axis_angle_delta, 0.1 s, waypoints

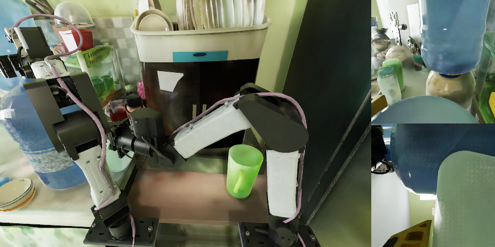R 148 292 279, 34 94 1, 0 1 -100, 9. L 303 590 459, 50 87 -2, 87 -50 0, 94. Camera -259 1 559, 85 8 -52, 7 -100 -3

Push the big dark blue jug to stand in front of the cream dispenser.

right position: 1.2 0.7 -0.8; rotation: -0.43 0.01 -0.90 2.8; gripper: 0.0
left position: 0.5 0.7 -0.6; rotation: -0.45 0.86 -0.25 1.5
